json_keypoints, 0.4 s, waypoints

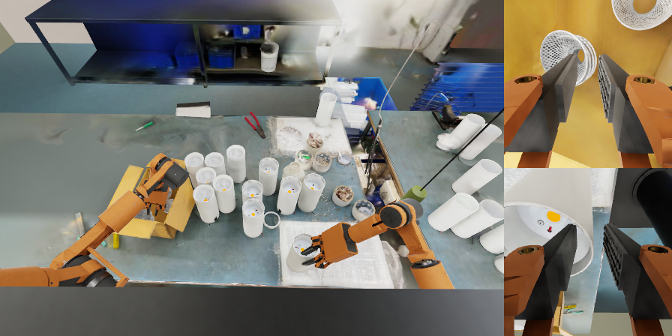R 303 -172 165, 1 42 -91, -100 0 0, 24. L 491 384 112, 0 36 -93, 0 -93 -36, 18. Base. Camera 58 1 943, 61 0 -79, 1 -100 0
{"right": {"points": [302.1, -222.5, 273.6, 324.9, -171.9, 164.9, 280.8, -171.7, 164.7]}, "left": {"points": [490.7, 341.2, 224.3, 490.8, 366.5, 105.4, 491.0, 402.4, 119.2]}, "base": [0.0, 0.0, 0.000]}

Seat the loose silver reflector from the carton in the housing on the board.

{"right": {"points": [299.1, -223.9, 290.5, 323.9, -173.0, 181.8, 274.3, -173.1, 181.8]}, "left": {"points": [490.5, 350.4, 204.0, 490.5, 375.0, 84.9, 490.7, 412.0, 99.2]}, "base": [-0.1, 0.1, 0.000]}
